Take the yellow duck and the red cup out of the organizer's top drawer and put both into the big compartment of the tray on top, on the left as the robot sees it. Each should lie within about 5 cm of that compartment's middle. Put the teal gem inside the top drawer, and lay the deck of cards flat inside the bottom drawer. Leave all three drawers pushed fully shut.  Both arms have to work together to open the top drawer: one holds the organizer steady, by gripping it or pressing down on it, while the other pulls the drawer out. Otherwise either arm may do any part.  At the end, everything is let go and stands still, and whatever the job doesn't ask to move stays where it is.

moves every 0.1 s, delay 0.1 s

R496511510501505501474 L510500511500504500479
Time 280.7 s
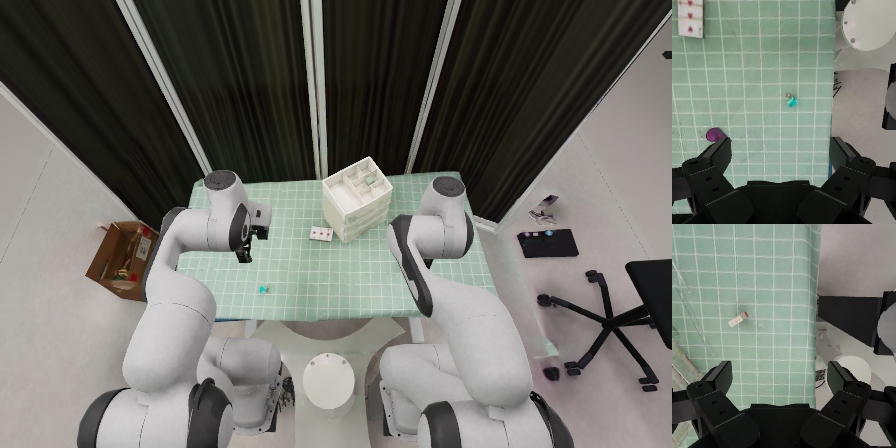C560 R560743368501600501499501400085e557659251 L435744373500600501497501400085e431658256

R492521520503511502474 L520499522500508500479
R490527524503512502477 L525499528499508500484
R490525523503512502460 L523499528499507500472
R491522522503512503467 L522498526500508500479
R491524523503512503476 L524498526500509500483
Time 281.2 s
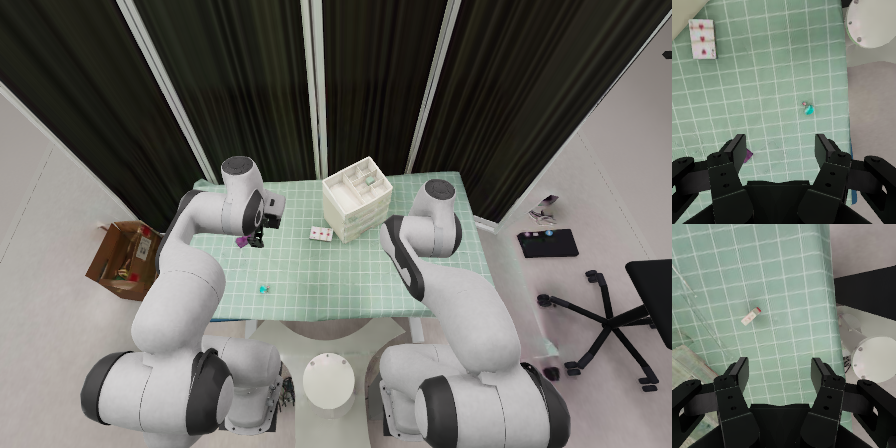C560 R556753377498600506479505402052e556655260 L444743384500600501484501401055e430654267

R491526523503512503462 L524499527499508500472
R490525524503512503471 L523499528499508500479
R490524523502512503480 L523498527500508500482
R490524524502512503488 L524498526500508500471
R490523525503512504500 L523498526499509500479
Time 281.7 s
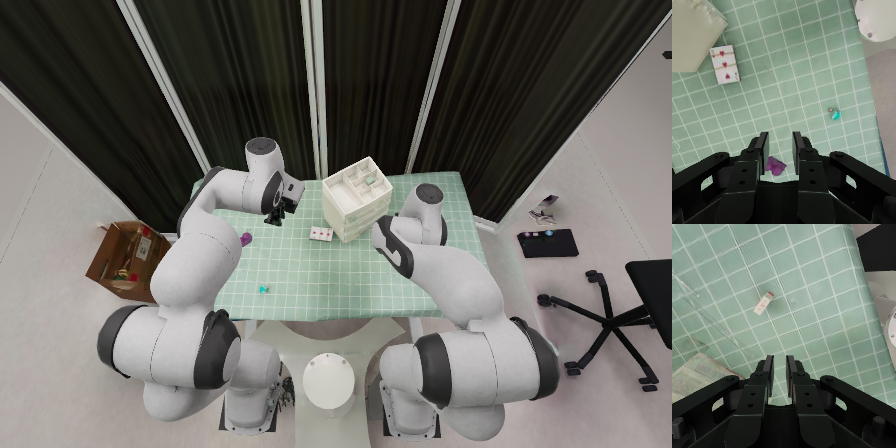C560 R550766389494599511457507410012e555651276 L456743398500600501469501405021e432651283

R490523524503512504500 L522499527499509500481
R490524523502512504500 L523499527499508500490
R489524524502512504500 L523499526500508500500
R489524524502511504500 L523498526499508500500
R490523523502511504500 L523499527499508500500
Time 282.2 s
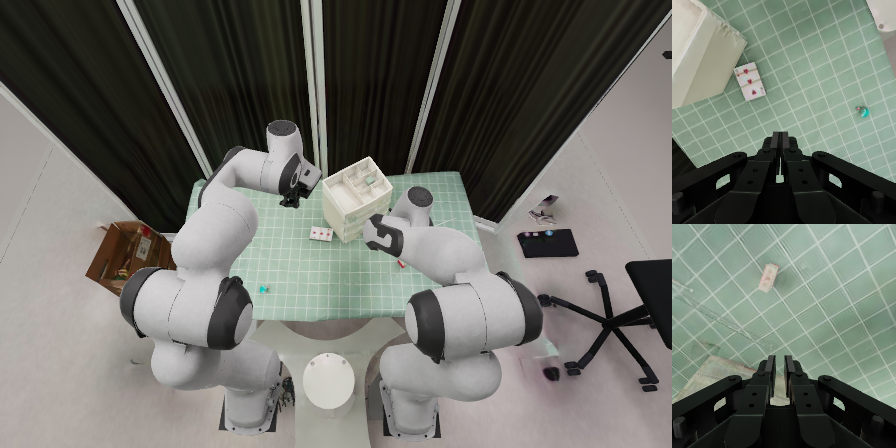C560 R545779401489598517437507422010e555651295 L467742412500600501454501411001e436651299

R489522523502511504500 L523498528499509500499
R489521523502510504500 L522499527500508501499
R492518518501508504500 L522499526499508501499
R494513514501506503500 L523498526499509500499
R495509511501506502500 L523498527499508500499
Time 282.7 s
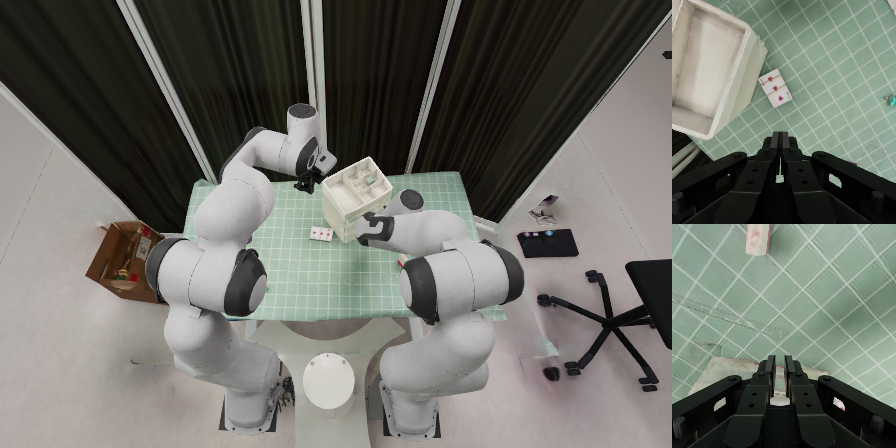C560 R540789411486597521424503435010e554655312 L478742427500600501440501420001e440655314

R495509509501505502500 L522498527500508500499
R496509508500503502500 L523499527500509501499
R497507508500503502500 L523499526499508501499
R497506507500503501500 L523499527499508500499
R497506506501503501500 L523498527499509500499
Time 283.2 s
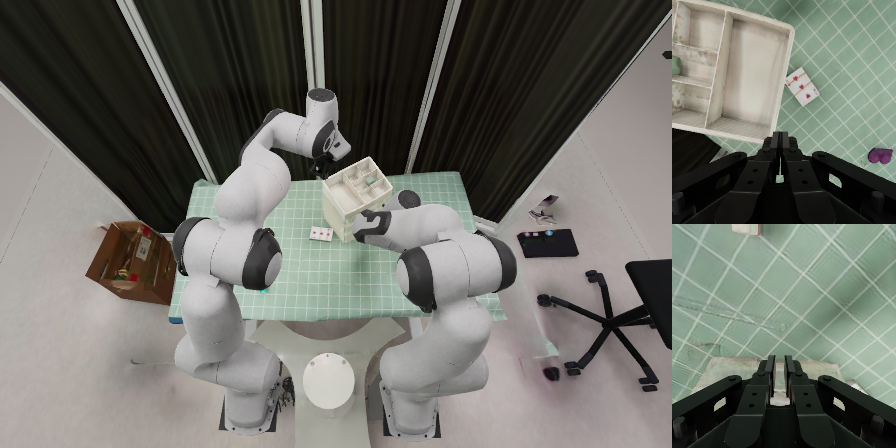C560 R538793415485596523419501441010e554657318 L490741441500600500429500430001e445662330

R498506505 L520498525500508500499
R498504505500502501500 L518499521499506501499
R498503504 L514499517499505501499
R499503503 L511499514499504500499
R499503502500501501500 L509499511500503500499
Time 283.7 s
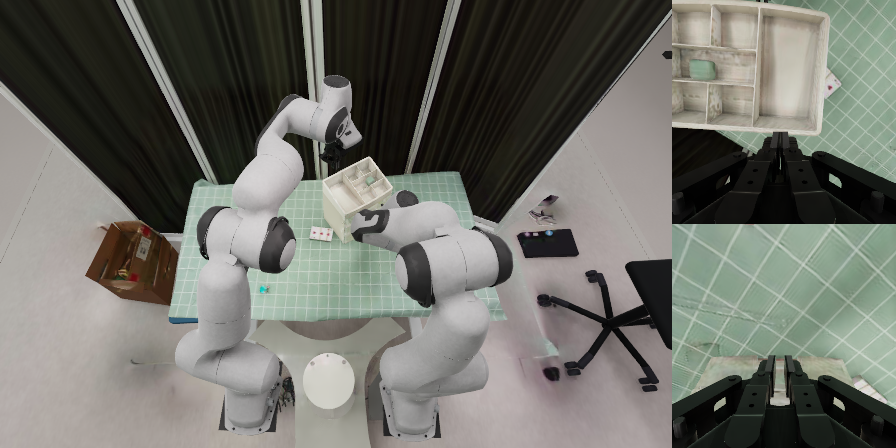C560 R537795417484596524417500444010e554659321 L499741452500600500421500439001e450672342

R499502502 L506500507
R499501502 L506500506500502500499
L506500506500502500499
L505500506500502500499
L505500505500502501499
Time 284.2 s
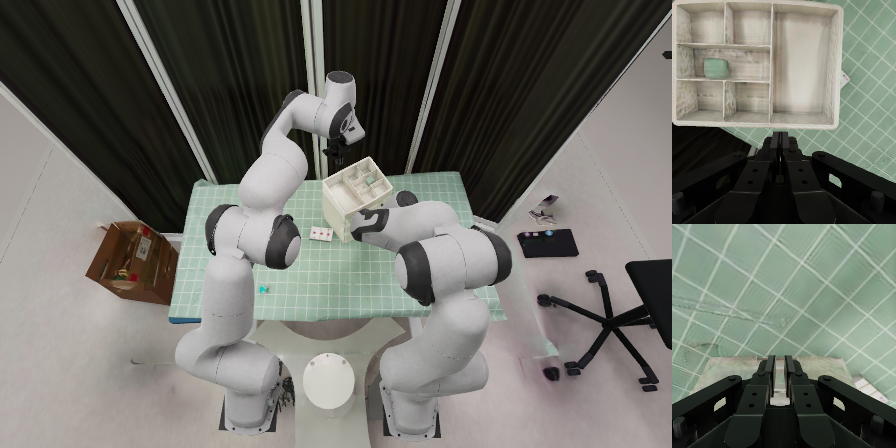C560 R536796417484596524417500445010e554659322 L502741456500600500418500442001e452677346

L505500505500502500499
L504500505499502500499
L502500503
hold
hold
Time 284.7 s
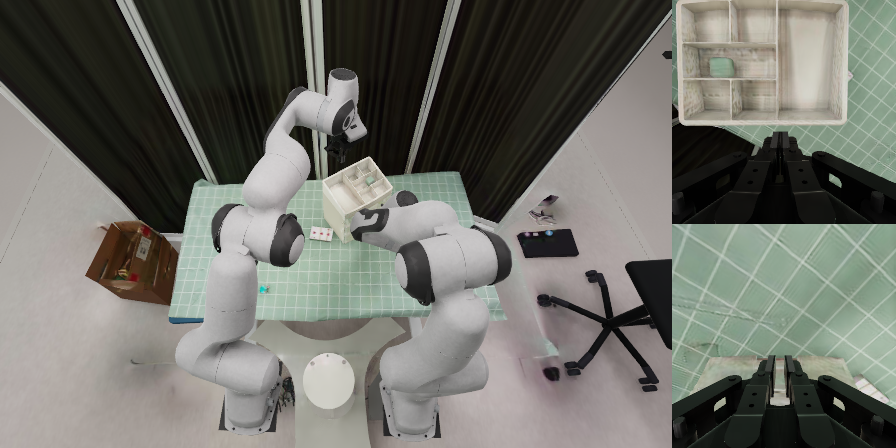C560 R536796417484596524417500445010e554659322 L503741458500600499417500445001e454680349

hold
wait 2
R498512506 L501510501
R495524512 L501520501
R494528514 L501525501
R496520512 L500521501
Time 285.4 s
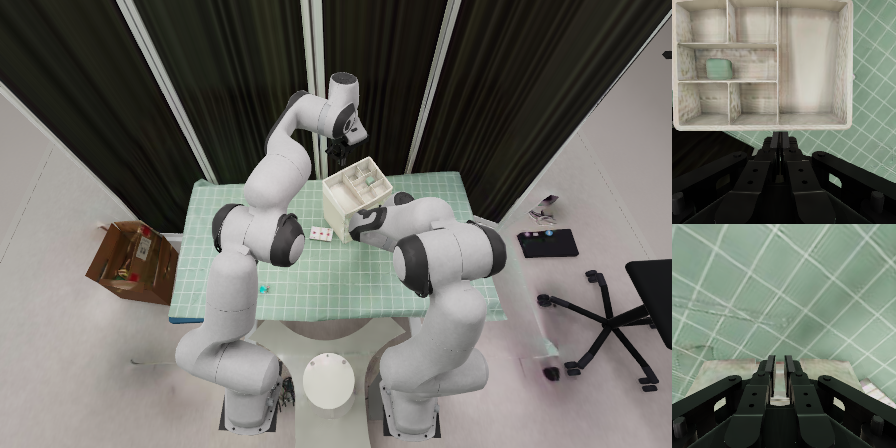C560 R535802420484596524417499445010e554662328 L504746458500600499417499445001e454680349

R496512510 L500514501
R495513509 L500513501
R496514507 L500511501
R497510506 L500508501
R497504506 L500505501
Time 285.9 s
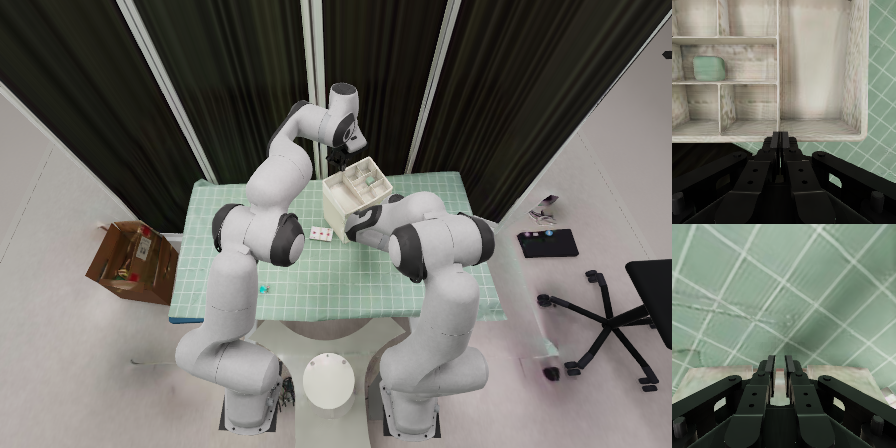C560 R533810424484596524417499445010e553669337 L504753458500600499417500445001e454681350

R496504506 L500505500
R497505504 L499505500
R499504502 L499504500
R500503501 L500505500
R500504501 L500508499
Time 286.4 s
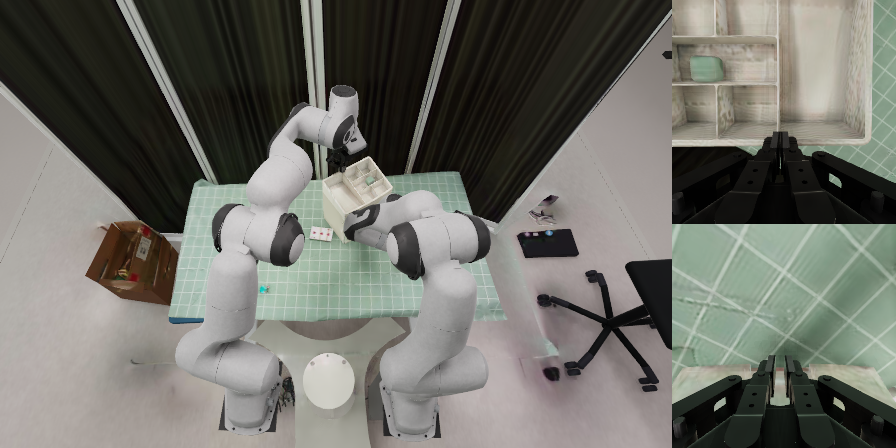C560 R532813426483596524417499445010e552671339 L504754458500600499417500445001e454681349

R500505501 L501510499
R500504501 L501510499
R499504501 L501510499
R499503500 L501510499
R499503500 L501510499
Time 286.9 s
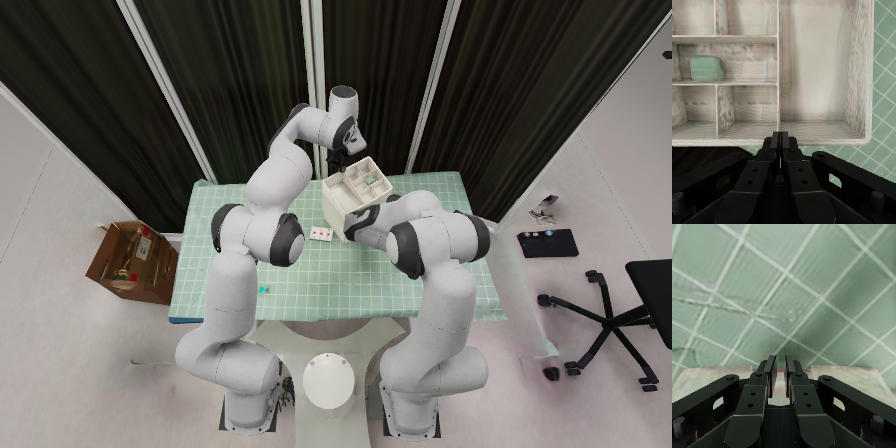C560 R532813427484596524416500445010e553671339 L504754458500600500417500445001e454680349

R499503500 L501510499
R499503500 L501510499
R499503500 L501510499
R499503500 L501510499
R499503500 L501510499
R501504496 L501510499
R503505493 L501510499
R511505480498499499500 L501510499
R518505468497499498500 L501510499
R522505461496500498500 L501510499
R514505474497500498500 L501510499
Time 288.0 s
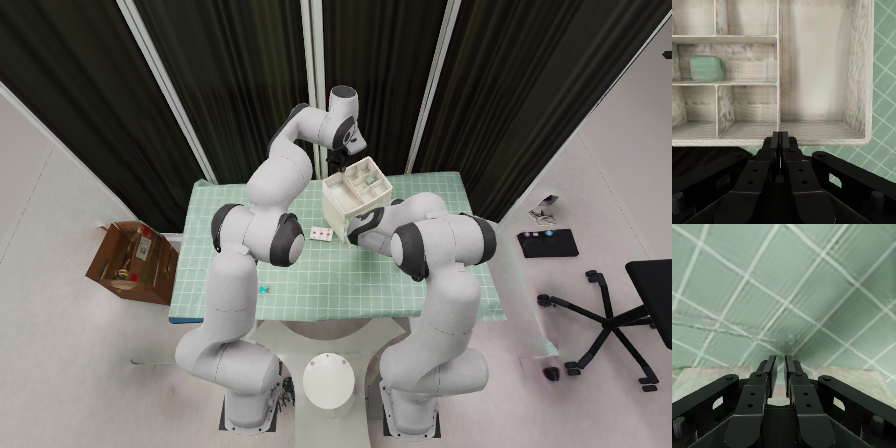C560 R537813419485596523417500444010e555668337 L504754458500600500417500445001e454680349

R511505479497500499500 L501510499
R511505480497500499500 L501510499
R514505475497500499500 L501510499
R510505482 L501510499
R507505487498500499500 L501510499
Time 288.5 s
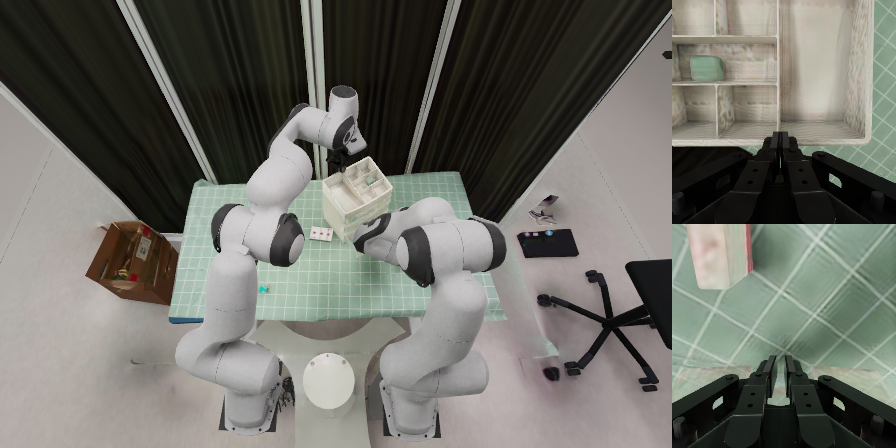C560 R543813409487597520417500445010e557665332 L504754458500600500417500445001e454680349

R507505487 L501510499
R508505485 L501510499
R507505487498500499500 L501510499
R505504489 L501510499
R505504489 L501510499
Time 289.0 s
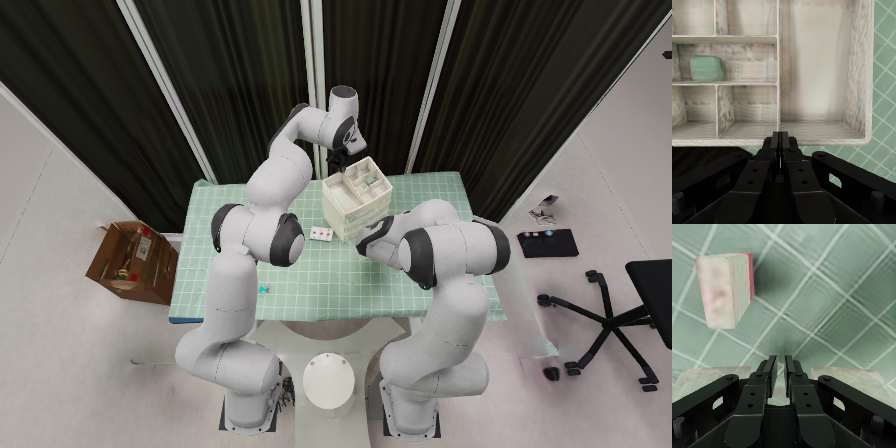C560 R545813406488597520417500445010e557664330 L504754458500600500417500445001e454680349

R506504488498500499500 L501510499
R505504490 L501510499
R503504493 L501510499
R502505495 L501510499
R502505495 L501510499
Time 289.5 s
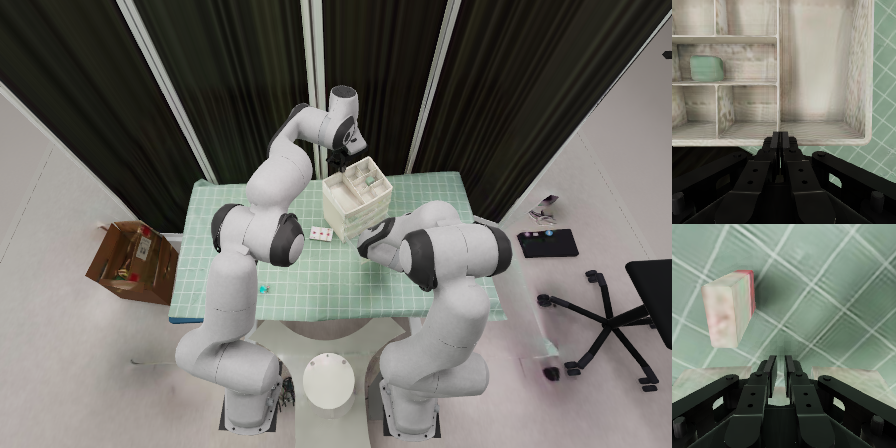C560 R547813404488598519417501445010e557662328 L504754458500600500417500445001e454680349

R502504495 L501510499
R502505495 L501510499
R502505495 L501510499
R502504495 L501510499
R502504495 L501510499
R503487494 L501510499
R503470494 L501510499
R500452498 L501510499
R496449501 L501510499
R489458513500500501500 L501510499
R484464526501500501500 L501510499
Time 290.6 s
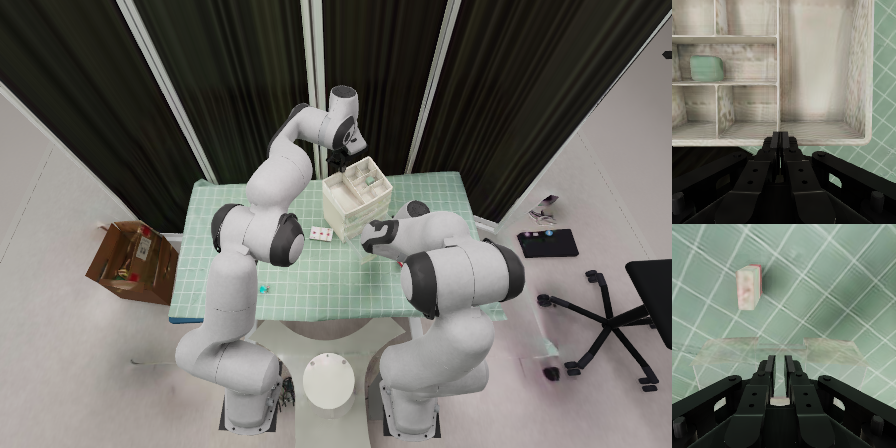C560 R546792405488597519417501445010e555655313 L504754458500600500417500445001e454680349

R479468533502500502500 L501510499
R481471530 L501510499
R486481522 L501510499
R489489518500500500500 L501510499
R491497515 L501510499
